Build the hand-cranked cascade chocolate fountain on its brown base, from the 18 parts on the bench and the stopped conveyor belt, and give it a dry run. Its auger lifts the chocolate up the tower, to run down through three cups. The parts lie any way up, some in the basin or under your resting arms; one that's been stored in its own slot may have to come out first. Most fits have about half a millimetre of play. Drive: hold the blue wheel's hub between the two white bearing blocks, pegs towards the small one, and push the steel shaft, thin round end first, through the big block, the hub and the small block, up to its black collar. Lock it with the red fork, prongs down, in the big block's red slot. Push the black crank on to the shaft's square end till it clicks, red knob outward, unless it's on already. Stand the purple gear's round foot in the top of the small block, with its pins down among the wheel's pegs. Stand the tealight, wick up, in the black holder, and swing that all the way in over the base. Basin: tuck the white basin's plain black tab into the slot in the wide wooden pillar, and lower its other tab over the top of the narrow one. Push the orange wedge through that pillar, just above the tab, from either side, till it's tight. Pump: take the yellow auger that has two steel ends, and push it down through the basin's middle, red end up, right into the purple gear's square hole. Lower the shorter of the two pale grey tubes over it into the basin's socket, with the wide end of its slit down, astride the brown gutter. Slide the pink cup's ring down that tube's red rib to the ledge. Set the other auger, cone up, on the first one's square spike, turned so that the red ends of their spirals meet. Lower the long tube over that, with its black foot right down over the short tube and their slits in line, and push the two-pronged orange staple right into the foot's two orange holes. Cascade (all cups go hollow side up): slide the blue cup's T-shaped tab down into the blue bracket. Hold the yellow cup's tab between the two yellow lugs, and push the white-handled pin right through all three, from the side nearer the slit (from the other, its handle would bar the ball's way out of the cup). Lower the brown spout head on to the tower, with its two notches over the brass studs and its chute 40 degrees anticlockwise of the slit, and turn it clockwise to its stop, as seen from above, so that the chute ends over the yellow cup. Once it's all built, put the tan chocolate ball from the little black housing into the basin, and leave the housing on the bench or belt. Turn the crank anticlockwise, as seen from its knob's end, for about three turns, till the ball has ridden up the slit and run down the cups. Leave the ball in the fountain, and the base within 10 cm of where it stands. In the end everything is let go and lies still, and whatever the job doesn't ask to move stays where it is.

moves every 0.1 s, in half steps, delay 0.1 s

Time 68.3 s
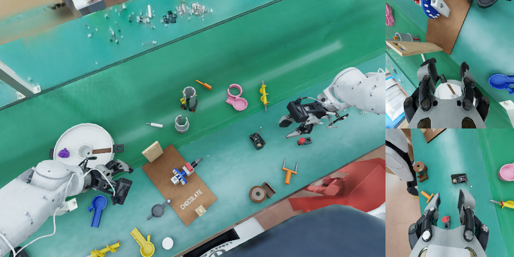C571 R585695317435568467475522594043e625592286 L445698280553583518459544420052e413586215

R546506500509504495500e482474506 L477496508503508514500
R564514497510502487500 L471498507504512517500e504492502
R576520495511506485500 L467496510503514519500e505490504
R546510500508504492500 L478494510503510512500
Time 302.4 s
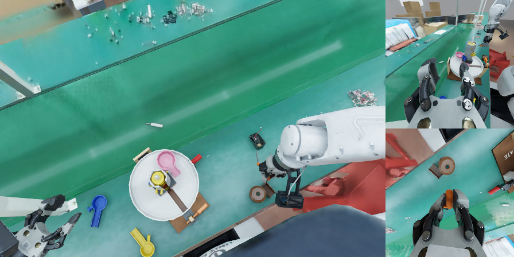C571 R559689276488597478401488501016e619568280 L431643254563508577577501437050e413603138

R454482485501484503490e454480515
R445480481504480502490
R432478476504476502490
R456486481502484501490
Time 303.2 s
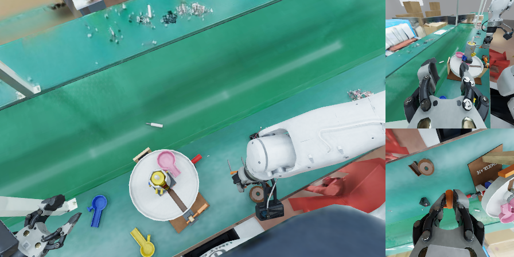C571 R538683268492598481404488476016e598563287 L431643254563508577577501437050e413603138

R453496478504484500490e432484502
R444496472509480499490
R435494464509476499490
R456496475504484500490
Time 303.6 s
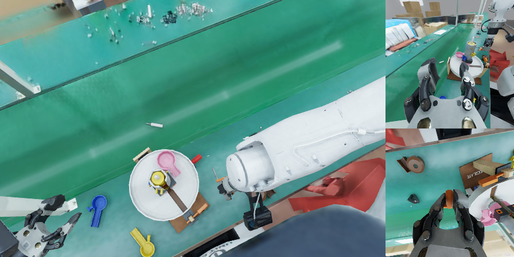C571 R529682263494599484407489465016e585561287 L431643254563508577577501437050e413603138

R454496476506484501490
R443496469509480499490
R434496461509476499490
R455498472504484500490e435488474
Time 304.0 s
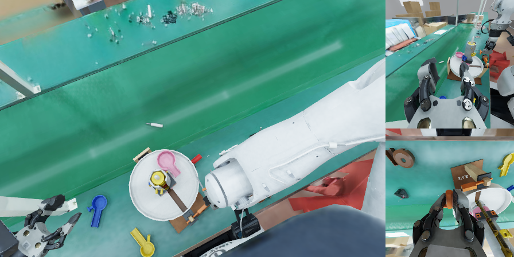C571 R517681257497599490413492451016e570560285 L431643254563508577577501437050e413603138

R456496475504486500490e439486470
R455496479509484499490
R450496474509484499490
R462496477504488500490
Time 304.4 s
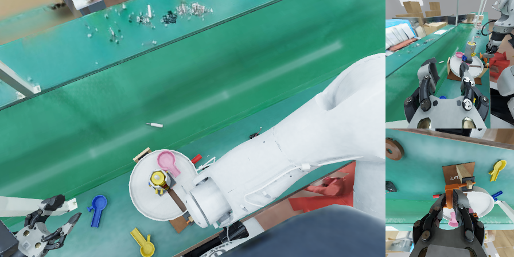C571 R509681252498600494419495442016e558559280 L431643254563508577577501437050e413603138

R468498482503490499490
R475498487503492499490e468486467
R479498489502492501490e472484464
R484498497504494500490
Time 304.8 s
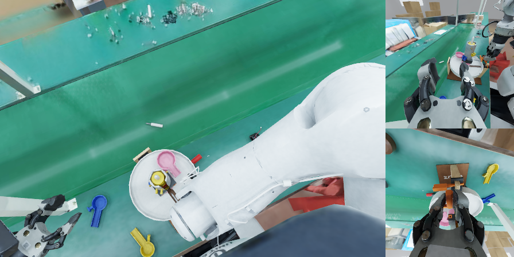C571 R503680248499600495423496437016e552558276 L431643254563508577577501437050e413603138

R486498498
R484498496502496501490
R485498494502496501490
R485498494503494499490
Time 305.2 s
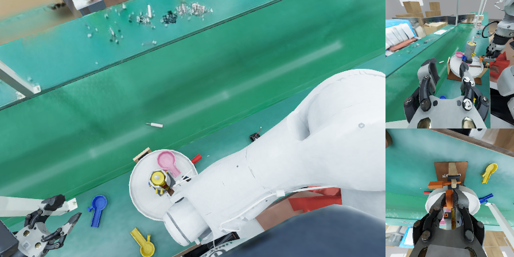C571 R501680248499600497424497435016e549557273 L431643254563508577577501437050e413603138

R490498493
R494500498
hold
Re497494492
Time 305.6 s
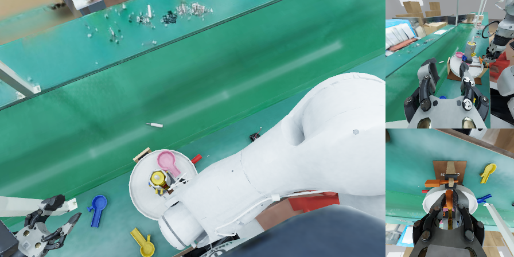C571 R499680248499600498426498433016e548557272 L431643254563508577577501437050e413603138

Re497494492
hold
hold
hold
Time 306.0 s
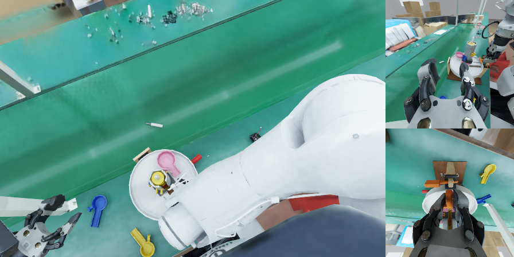C571 R499680247499600498426498433016e547557271 L431643254563508577577501437050e413603138

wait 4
R496500500500502500490
R492500503500504500490
R491500507
R492502508
R492504508502500501490
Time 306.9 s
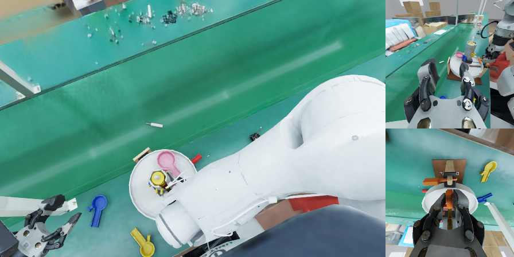C571 R498680248499600498424498435016e547557271 L431643254563508577577501437050e413603138

R492504509
R492502509502500501490
R491502511
R492502509502500501490
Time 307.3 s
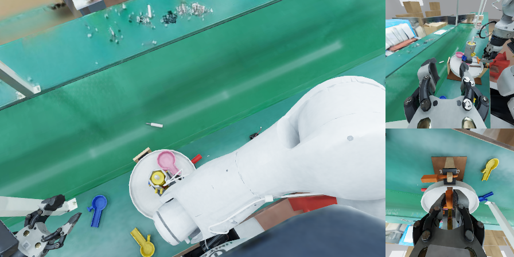C571 R496680250499600499424498435016e546558271 L431643254563508577577501437050e413603138

R492502509
R492500509
R492500509
R492500509
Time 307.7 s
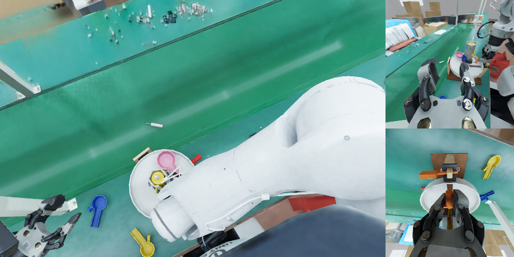C571 R495680252498600499424498435016e546558271 L431643254563508577577501437050e413603138

R491502511
R491502511
R491500511
R491500511
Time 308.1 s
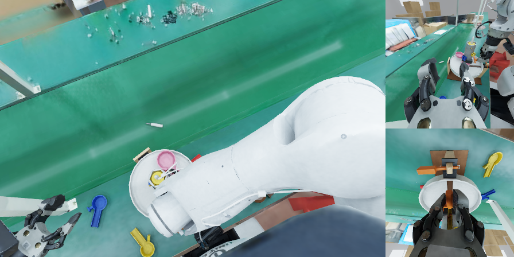C571 R493681254499600499424498435016e545559272 L431643254563508577577501437050e413603138

R492500509
R492502509
R489502511
R491500511
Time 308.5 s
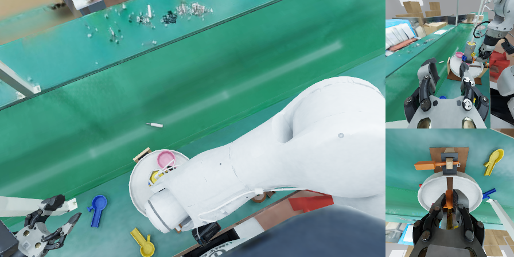C571 R492681256498600499424498435016e545559272 L431643254563508577577501437050e413603138

R495500507
hold
hold
hold
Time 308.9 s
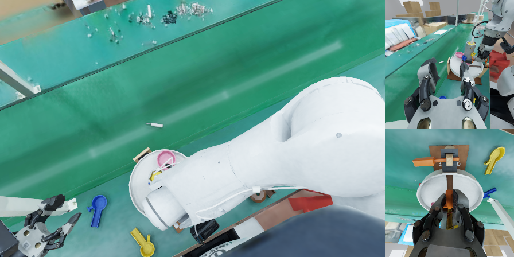C571 R491681257499600499424498435016e545559272 L431643254563508577577501437050e413603138

R499500502501498503516 L497514501493498506500
R499500502501500503516 L497528503489498511500
R500476500500500500513 L494542504483496519506
R502452496 L493554506476496525506
R509436508 L493550506477498523509
